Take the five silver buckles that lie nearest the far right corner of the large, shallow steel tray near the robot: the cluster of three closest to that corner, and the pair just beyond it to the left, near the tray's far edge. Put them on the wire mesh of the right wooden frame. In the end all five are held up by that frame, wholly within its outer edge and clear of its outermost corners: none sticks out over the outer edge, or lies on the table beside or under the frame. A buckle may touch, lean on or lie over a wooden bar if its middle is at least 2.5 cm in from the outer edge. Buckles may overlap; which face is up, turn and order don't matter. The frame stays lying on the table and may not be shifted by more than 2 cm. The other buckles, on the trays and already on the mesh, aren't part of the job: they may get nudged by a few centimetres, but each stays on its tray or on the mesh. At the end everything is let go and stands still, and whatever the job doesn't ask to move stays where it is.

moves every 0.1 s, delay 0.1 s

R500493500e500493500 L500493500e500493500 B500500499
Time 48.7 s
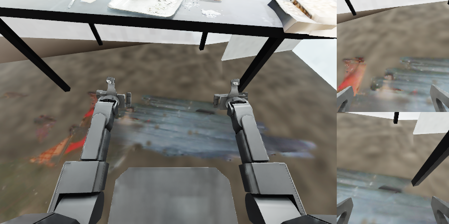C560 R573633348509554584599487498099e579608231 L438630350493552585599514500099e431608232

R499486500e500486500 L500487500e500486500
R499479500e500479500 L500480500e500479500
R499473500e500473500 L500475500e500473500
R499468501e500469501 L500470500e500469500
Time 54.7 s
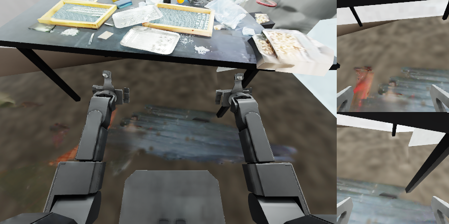C560 R573625347509555583599487498099e581608231 L438622349492553585599514501099e429608232

R501470502e492440498 L499471501e509440498
R501466502e492436498 L499467502e509436498
R501469502e492439498 L499470502e509439498
R501472503e492442498 L499473502e509442498
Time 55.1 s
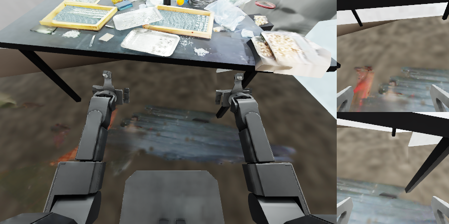C560 R573625347509555583599487498099e581608231 L438622349492553584599514501099e429608232

R501468502e492438498 L499469502e509438498
R501471502e492441498 L498472501e509441498
R501466502e492437498 L499468501e509437498
R501470502e492440498 L498471501e509440498
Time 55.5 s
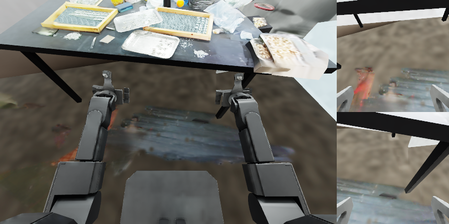C560 R573625347509555583599487498099e582608231 L438622349492553585599514501099e429608232

R501465503e492436498 L498467502e509436498
R501469502e492439498 L498470502e509439498
R501471503e492442498 L499473502e509442497
R501468503e492438498 L498469502e509438498
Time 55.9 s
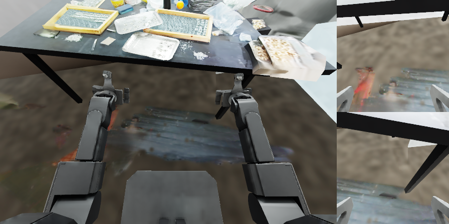C560 R573625347509555583599487498099e582608231 L438622349492553585599514501099e429608232

R501471502e492441498 L499472501e509441498
R501466502e492437498 L499468501e509437498
R501469502e492440498 L499471501e509440497
R501466502e492436498 L499467502e509436498
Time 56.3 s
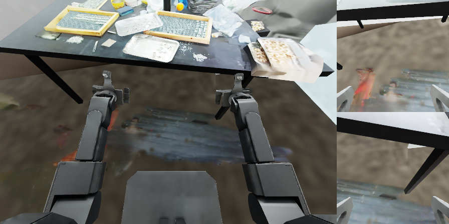C560 R573625347509555583599487498099e582608231 L438622349492553584599514501099e429608232

R501469502e492439498 L498470502e509439498
R500471503e492442498 L499473502e509442497
R501468502e492438498 L498469502e509438498
R501471502e492441498 L499472501e509441498
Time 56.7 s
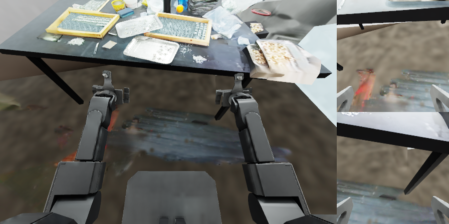C560 R573625347509555583599487498099e582608231 L438622349492552585599514501099e429608232

R501467502e492437498 L499468501e509437498
R501470502e492440498 L498471501e509440498
R501466502e492436498 L499467502e509436498
R501469502e492439498 L498470502e509439498
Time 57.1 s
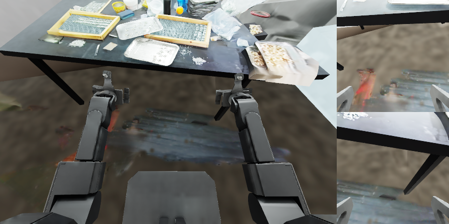C560 R573625347509555583599487498099e582608231 L438622349492553584599514501099e429608232

R501472503e492442498 L499473502e509442498
R501468502e492438498 L498469502e509438497
R501471502e492441498 L499472501e509441498
R501466502e492437498 L499468501e509437497
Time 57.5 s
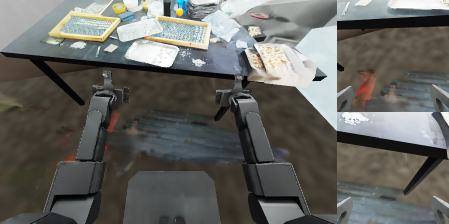C560 R573625347509555583599487498099e582608231 L438622349492553585599514501099e429608232

R501469502e492440498 L498471501e509440498
R501465503e492436498 L499467502e509436498
R501469502e492439498 L498470502e509439498
R501471503e492442498 L499473502e509442497
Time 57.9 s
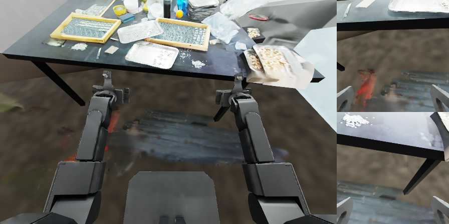C560 R573625347509555583599487498099e582608231 L438622349492553584599514501099e429608232

R501468503e492439498 L498469502e509439498
R501472502e492442498 L499473501e509442498
R501474502e492445498 L499476501e509445498
R501477502e492448498 L499479501e509448498
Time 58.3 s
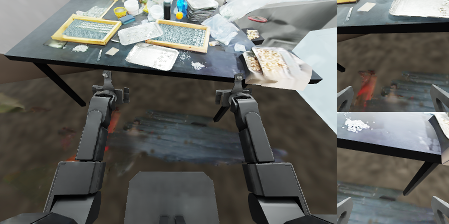C560 R573625347509555583599487498099e582608231 L438622349492552585599514501099e429608232

R501480501e492451498 L499483500e508451498
R499481501e492454498 L499485500e508454498
R499482500e492457498 L500485499e508457498
R499482500e493459498 L500485499e508460498
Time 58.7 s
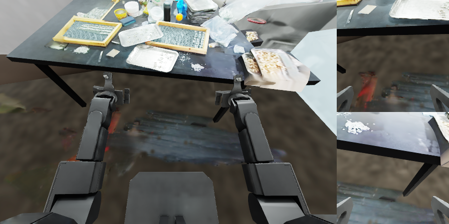C560 R573627348509554584599486498099e581608231 L438624350493552585599514500099e430608232

R499483500e493462498 L500484499e507463498
R498483500e493465498 L498484500e505465498
R498483500e493468499 L499483500e505468499
R498483500e495471499 L500483500e504471499
